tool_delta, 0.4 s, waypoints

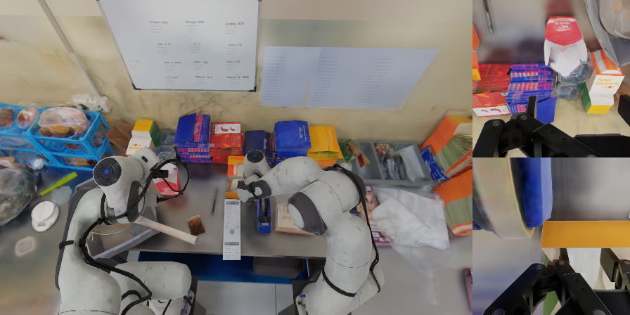R 69 1200 620, 0 100 5, -100 0 6, 40. L -321 833 505, -1 86 51, -100 -3 3, 88. Camera 1230, 0 82 57, 100 1 0

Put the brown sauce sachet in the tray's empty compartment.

R510519430500504497501
